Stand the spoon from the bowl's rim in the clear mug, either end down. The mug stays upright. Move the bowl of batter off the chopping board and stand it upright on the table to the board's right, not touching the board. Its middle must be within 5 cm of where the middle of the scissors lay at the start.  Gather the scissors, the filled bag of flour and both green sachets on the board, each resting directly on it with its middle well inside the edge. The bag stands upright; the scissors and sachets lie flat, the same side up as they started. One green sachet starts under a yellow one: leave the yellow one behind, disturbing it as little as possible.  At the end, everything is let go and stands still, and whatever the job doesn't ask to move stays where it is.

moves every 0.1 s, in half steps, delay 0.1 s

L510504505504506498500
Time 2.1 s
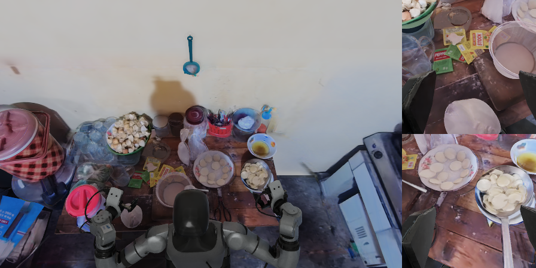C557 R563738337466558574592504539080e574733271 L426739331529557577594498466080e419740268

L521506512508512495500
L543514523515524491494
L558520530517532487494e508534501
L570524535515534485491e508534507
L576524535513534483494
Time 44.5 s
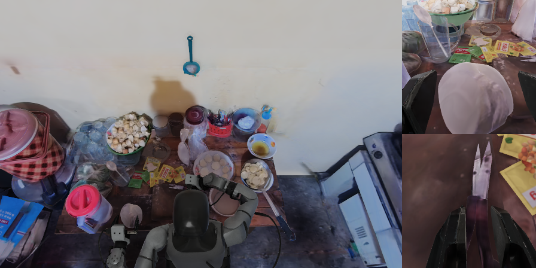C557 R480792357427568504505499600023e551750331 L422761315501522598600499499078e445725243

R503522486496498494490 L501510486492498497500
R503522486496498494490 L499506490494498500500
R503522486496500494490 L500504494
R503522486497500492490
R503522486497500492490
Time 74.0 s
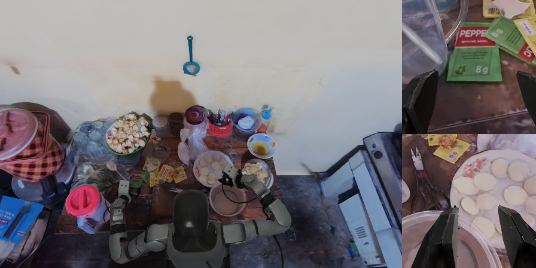C557 R522766362433562542553500585037e577734305 L413791361511558581599499487076e422758281

L502526506
L504522504
L504520504
L504516502
L504516502
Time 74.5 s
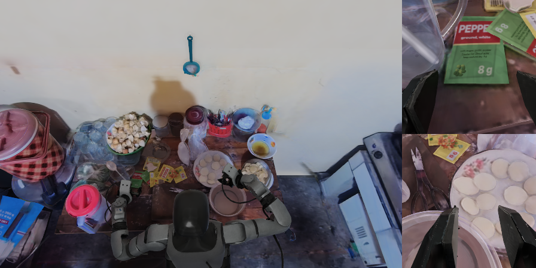C557 R522766362433562542553500585037e577734305 L413795363511559580599499487075e423760283

L504516502
L504516504
L504512502
L504508500
L504508498498500500479
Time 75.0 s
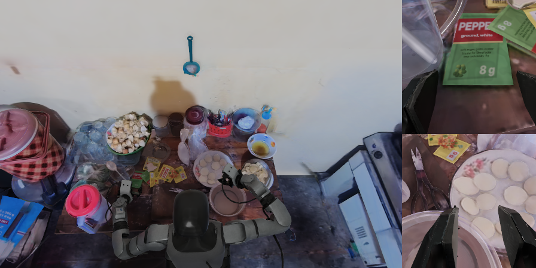C557 R522766362433562542553500585037e577734305 L413797363511558580599499487075e423761284

L504508498498500500479
L504508496498500498489
L504508496498502498490
L504508496498500498490
L502508496
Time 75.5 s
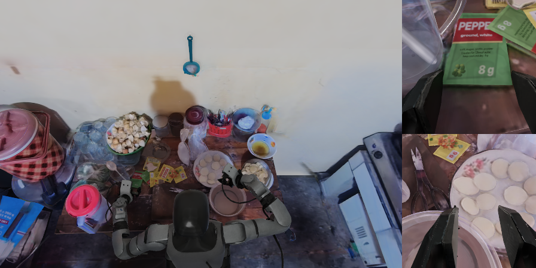C557 R522766362433562542553500585037e577734305 L413797364511558581599500486065e423761284

L502506496
L502506496
L502506496
L502506496
L502506496
L502506498
L502504498
L500504498
L500504496
L500504496
L500504498
L500504498
L500504498
L500504498
hold
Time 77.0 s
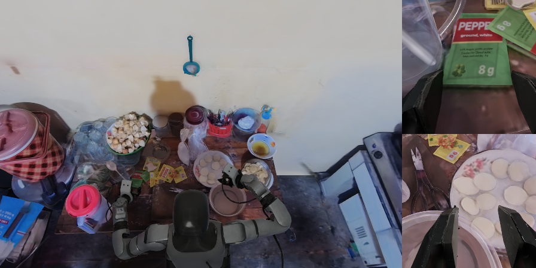C557 R522766362433562542553500585037e577734305 L414797364512558581599499486065e423761284

hold
L499498490
L497494480
L496492466500496500490
L493492455500492502490
L491492451502490502490
L491492451502490500490
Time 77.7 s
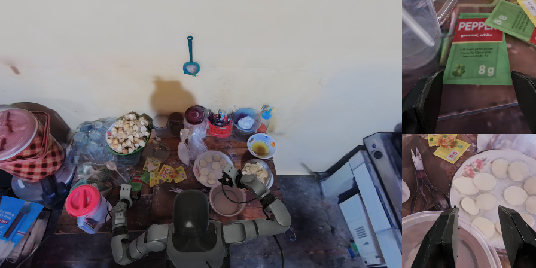C557 R522766362433562542553500585037e577734305 L414797358511558580599499487065e424760279

L489492453502490500490
L489492453502490502490
L489492451502490502490
L489490451502490502490
L492476465502494502490
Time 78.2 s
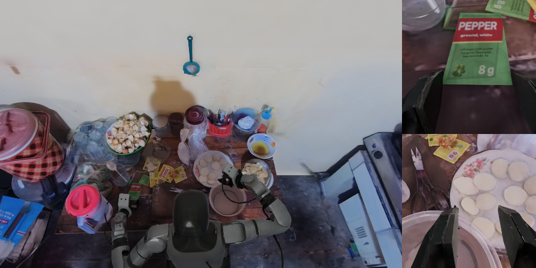C557 R522766362433562542553500585037e577734305 L413797345506559581600499494065e427758268

L493462481
L510442501
L525424516508500503490
L552434526510504505490
L569458523510506505490
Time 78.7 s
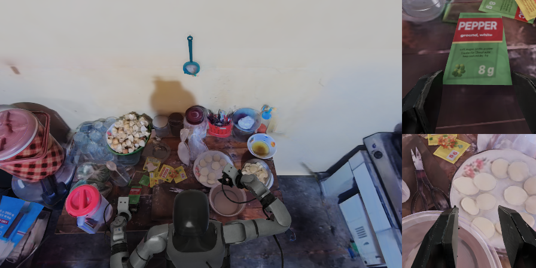C557 R522766362433562542553500585037e577734305 L416791341505561579600497496065e428755262

L565476519510506505490
L569484517508506503490
L575484519508506503490
L571482519508506503490
L571482517508506503490
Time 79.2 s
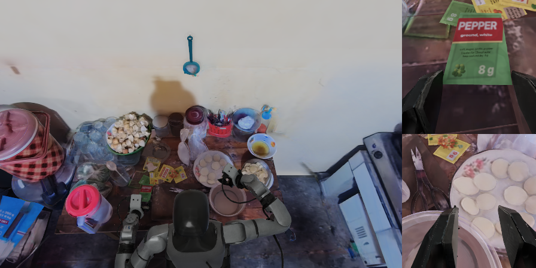C557 R522766362433562542553500585037e577734305 L429790342506561579600498494065e430756262

L567484515508506501490
L565486515508506501490
L543486511506504500490
L533492510506504500490
L529496510506504500490
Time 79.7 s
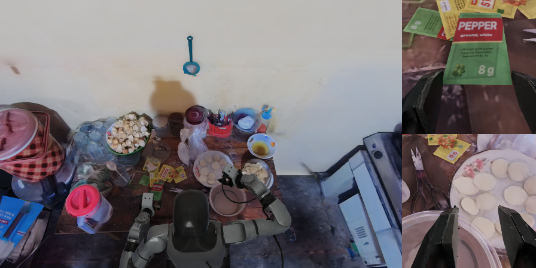C557 R522766362433562542553500585037e577734305 L443789344509561579599499490065e431760264

L525494512508502501490
L513496511510500503490
L505500510510500503490e490490501
L501500512510500503490e488488501
L499498510508500501490
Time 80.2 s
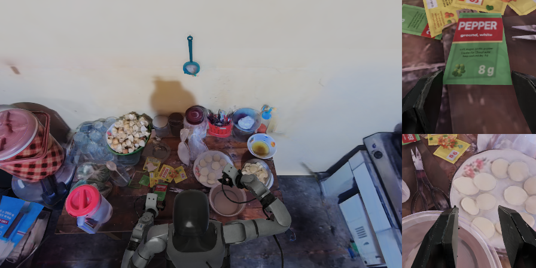C557 R522766362433562542553500585037e577734305 L447792344510561579599498488065e432761265

L501496510508500501490
L499496510508500501490
L499500510508500501490
L499500508
L500498506
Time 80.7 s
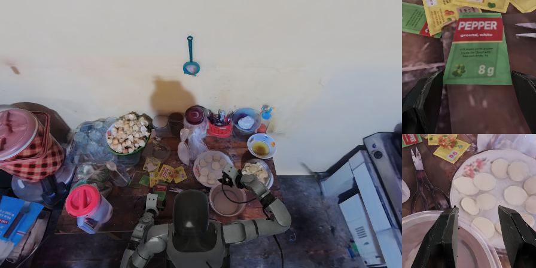C557 R522766362433562542553500585037e577734305 L447794345510559580599498488065e431761265

hold
hold
hold
L500498502502500502514
L500498502500500502511
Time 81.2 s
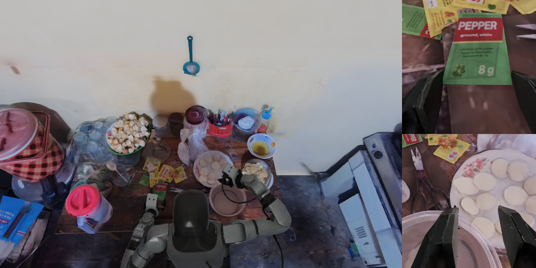C557 R522766362433562542553500585037e577734305 L447794345510558581599499489067e431761265

L500498500500500500506
hold
hold
hold
hold
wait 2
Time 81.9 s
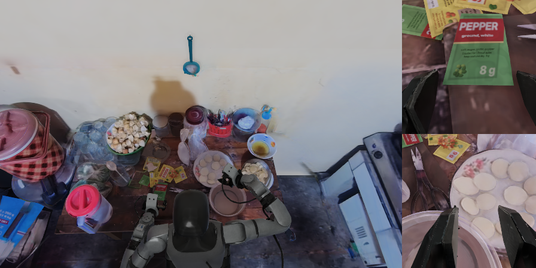C557 R522766362433562542553500585037e577734305 L446794346510558581599499489075e431761265

hold
L500486502
L500474502
L495460512502492500500
L489452519504484500500
L482464527502472498500
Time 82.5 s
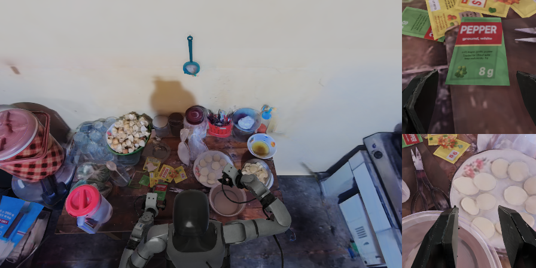C557 R522766362433562542553500585037e577734305 L446790346508560580600499491075e430761266

L478480529500464496500e505532540
L476494530498458496500e511536547
L474502530496458496500
L474506530496458496500
L472506530496456496500
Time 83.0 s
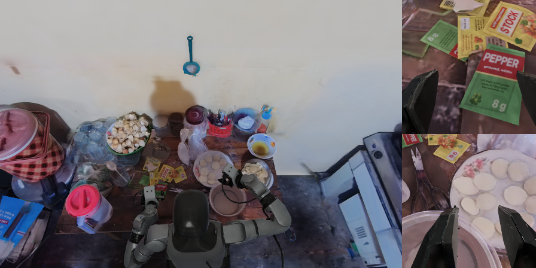C557 R522766362433562542553500585037e577734305 L441786352486559579598498518075e433768276

L474506530494456496495
L474506532494458496495
L474508530490460493500
L474506530488458493500
L478506531489458491500
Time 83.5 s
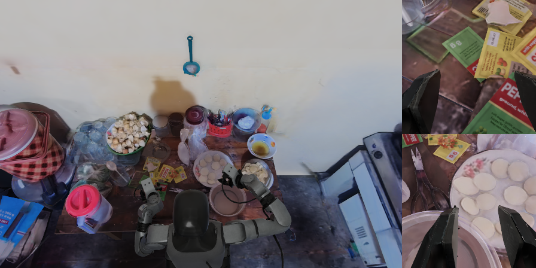C557 R522766362433562542553500585037e577734305 L436787359465562570589497546071e439775288

L478506529489458491500
L478506529489460491500
L478504529491462491500
L485502521494472494500e537498549
L487500517496476496500e537498541
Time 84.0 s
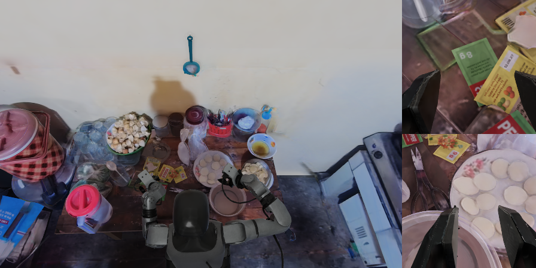C557 R522766362433562542553500585037e577734305 L430789365451571550569497572071e446775303

L487496517496478500500
L487494519496480500500
L493494520498484498500
L495492518498486498500
L495492518500486500500
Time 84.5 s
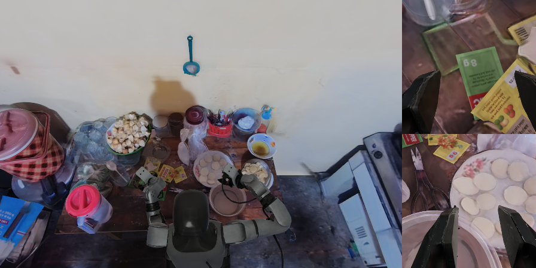C557 R522766362433562542553500585037e577734305 L427790368446575539558499582071e451775310

L497492518498486500500
L497490518500490500500
L503488518502494500500
L505488514e519494515
L507484515e519494513
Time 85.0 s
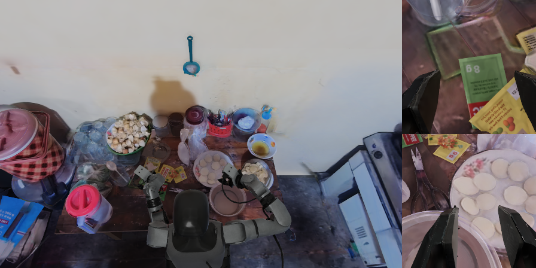C557 R522766362433562542553500585037e577734305 L425791368444576531551502586071e454773314

L507484515506502500500
L505480516508502503500
L509480517506502502500
L509484513
L505492508
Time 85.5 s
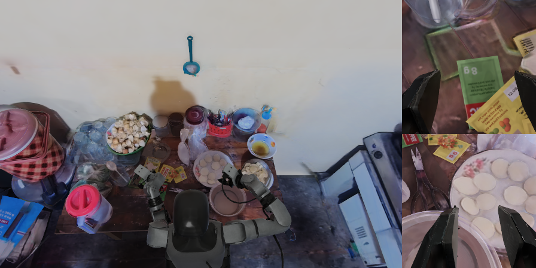C557 R522766362433562542553500585037e577734305 L426790370444576532550501586071e456773315

L504498502
L502498502
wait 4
L498510502502496500500
L494520504502490502500
L492528503502486504500
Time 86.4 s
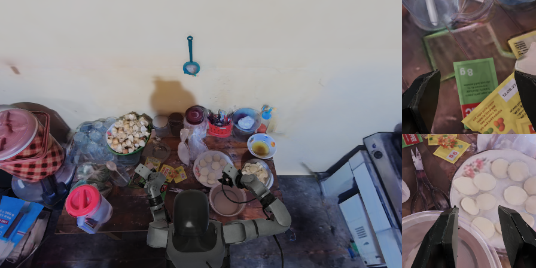C557 R522766362433562542553500585037e577734305 L426789371443575533549500587071e456773315

L492532501500484504500e524502500
L492528499500486504500e526502502
L490520497500490504500
L486512499500494504500
L494514502
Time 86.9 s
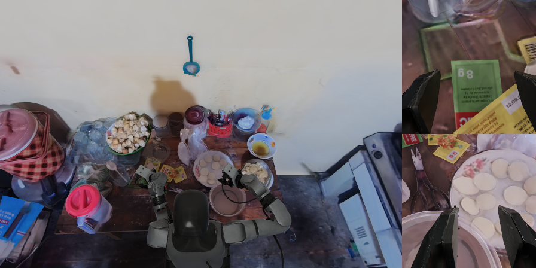C557 R522766362433562542553500585037e577734305 L425794371438573528541500591071e460773315

L496516500
L494514500e512500499
L492516499e512500499
L492514495
L494508498
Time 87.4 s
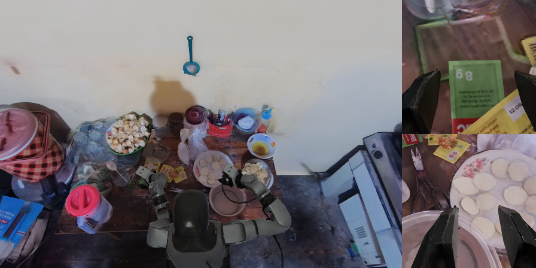C557 R522766362433562542553500585037e577734305 L424797372438573528541500591071e461773316

L500508498
L500508498498500500470
L500508496498500500470
L504508498498502498483
L504508498498502498490
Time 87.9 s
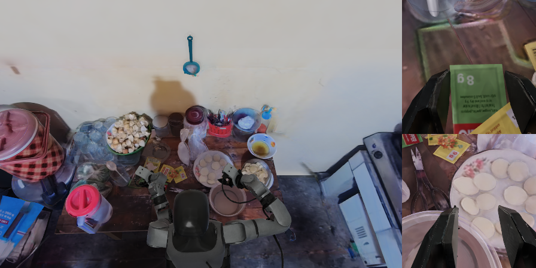C557 R522766362433562542553500585037e577734305 L423797372437572528540500592052e461773316

L504506498498502498490
L502506498498502500490
L502506498
L502506498
L502506498
L502506498
L502506498
L502506498
L502506498
L502506498
L502506498
L502506498
L502506498
L502506498
L502506498
L502500498496500506490
L504494498493500514490
L504482496488500527490
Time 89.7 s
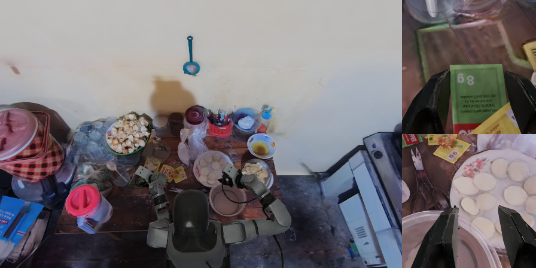C557 R522766362433562542553500585037e577734305 L423797372436572528541501591051e461773316

L504472498485500537490
L496468494485500537490
L491468491488498535490
L477476482492498522490e510502495
L460482475499498512490e503506488
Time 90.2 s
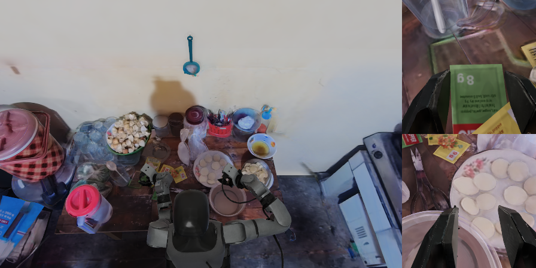C557 R522766362433562542553500585037e577734305 L424793371423559523541518589051e462773315

L448486468502496506490
L442484468504494506490
L446480472504496504490
L450476474504496504490
L469458486506498502490
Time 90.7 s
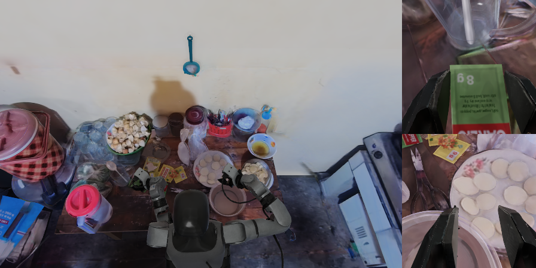C557 R522766362433562542553500585037e577734305 L414793365421557521540522589051e460775312

L484442495506496502490
L500440498506506502490
L508444497506516502490
L517460493504530502490
L521474491504538502490
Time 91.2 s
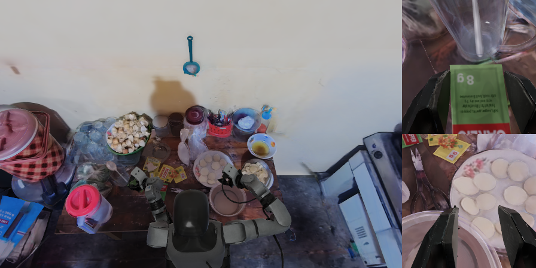C557 R522766362433562542553500585037e577734305 L414785363423557528546521586051e458775312

L527484492506542502490
L530486494508544501490
L530486494508544501490
L530486494506544500490
L532486494506544500490
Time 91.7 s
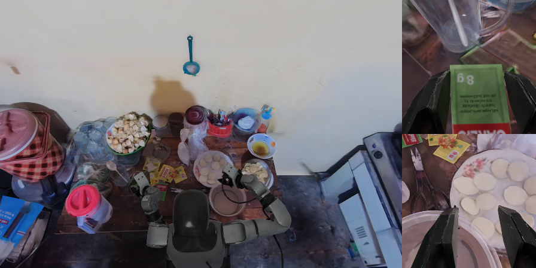C557 R522766362433562542553500585037e577734305 L420785360437558551572520566051e453778302

L532488494506544500490
L530488494506542500490
L530488494508542501490e434482437
L530488494508542501490e426470433
L534488494508544497490
